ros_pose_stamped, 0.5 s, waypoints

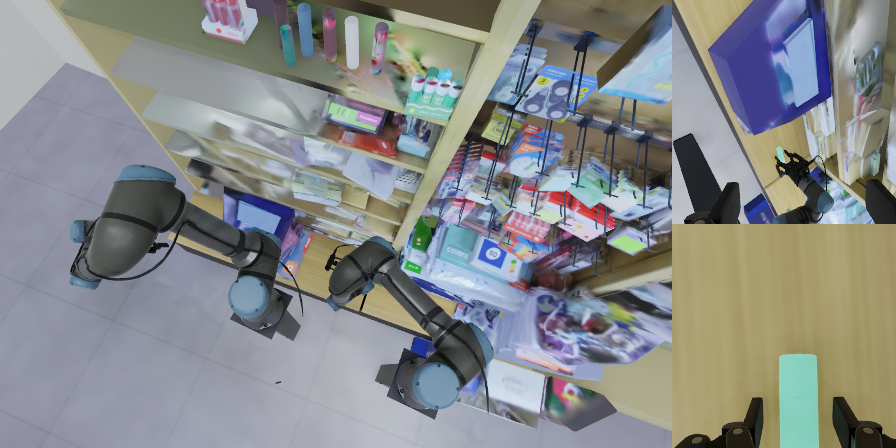R 354 147 15, 0 18 -98, 100 1 0, 54. L 100 740 586, 48 -42 -77, 81 -12 57, 88. Camera -68 -25 1875, 34 15 -93, 41 -91 0
right_pose: {position: {x: 0.3538, y: 0.1468, z: 0.0152}, orientation: {x: -0.700, y: -0.708, z: -0.063, w: 0.062}}
right_gripper: {position: 0.0537}
left_pose: {position: {x: 0.1002, y: 0.7403, z: 0.5861}, orientation: {x: 0.746, y: 0.574, z: 0.066, w: 0.332}}
left_gripper: {position: 0.0875}

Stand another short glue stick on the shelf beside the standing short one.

right_pose: {position: {x: 0.3537, y: 0.1468, z: 0.0123}, orientation: {x: -0.700, y: -0.708, z: -0.063, w: 0.062}}
right_gripper: {position: 0.0000}
left_pose: {position: {x: 0.1004, y: 0.7404, z: 0.5861}, orientation: {x: 0.746, y: 0.573, z: 0.066, w: 0.332}}
left_gripper: {position: 0.0876}
